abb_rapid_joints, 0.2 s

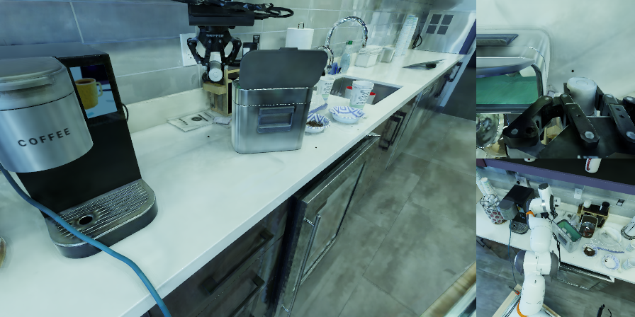R joints 15 34 17 -66 -20 108 53, 704 306 250, 20 -8 -98, 34 94 -1, 34. Camera 98 576 399, 73 -42 -54, -49 -87 2
MoveAbsJ [14.9,34.4,17.4,-66.2,-20.4,108.1,52.6], vmax, fine, tool0;
g_MoveTo 34.1;

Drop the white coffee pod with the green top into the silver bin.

MoveAbsJ [9.7,27.5,17.6,-74.7,-18.0,110.9,47.4], vmax, fine, tool0;
g_MoveTo 0.1;
